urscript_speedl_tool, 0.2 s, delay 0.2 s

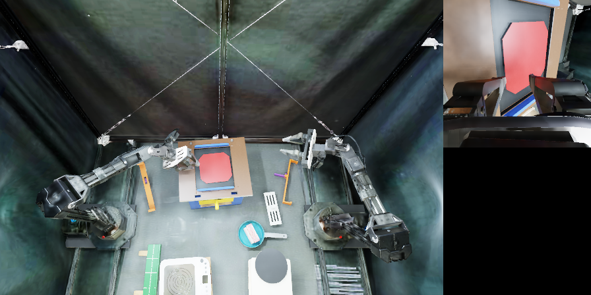R 261 931 474, -86 42 28, 31 1 95, 40. L -91 1039 431, 72 69 5, 69 -72 6, 30. Camera 1238, 2 90 45, 100 -2 0

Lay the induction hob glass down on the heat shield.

speedl(in_tool([0.000, 0.000, 0.000, 0.00, 0.00, 0.00]), a=5) # right
rq_move(87) # right
speedl(in_tool([0.000, 0.001, -0.004, 0.00, 0.00, 0.00]), a=5) # left
rq_move(127) # left
